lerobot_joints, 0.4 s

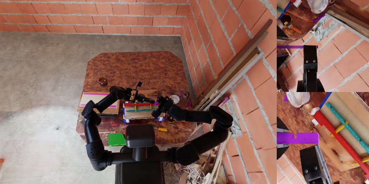R joints -102 -68 110 -144 33 33 66, 444 -184 276, 66 5 -75, 46 76 45, 20. L joints -68 24 -68 -79 99 53 -28, 429 -122 252, -22 -94 -27, -66 -6 75, 23. Camera -90 4 1328, 49 -1 -87, -4 -100 -1
{"right_j1.pos": -102.4, "right_j2.pos": -67.8, "right_j3.pos": 109.7, "right_j4.pos": -144.4, "right_j5.pos": 33.1, "right_j6.pos": 32.8, "right_j7.pos": 66.3, "right_grip.pos": 19, "left_j1.pos": -67.8, "left_j2.pos": 23.8, "left_j3.pos": -67.9, "left_j4.pos": -78.7, "left_j5.pos": 99.2, "left_j6.pos": 53.1, "left_j7.pos": -28.5, "left_grip.pos": 21}

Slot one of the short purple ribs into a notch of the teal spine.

{"right_j1.pos": -102.4, "right_j2.pos": -67.8, "right_j3.pos": 109.8, "right_j4.pos": -144.4, "right_j5.pos": 33.1, "right_j6.pos": 32.8, "right_j7.pos": 66.3, "right_grip.pos": 0, "left_j1.pos": -67.1, "left_j2.pos": 21.5, "left_j3.pos": -68.2, "left_j4.pos": -77.8, "left_j5.pos": 99.7, "left_j6.pos": 52.3, "left_j7.pos": -26.8, "left_grip.pos": 0}
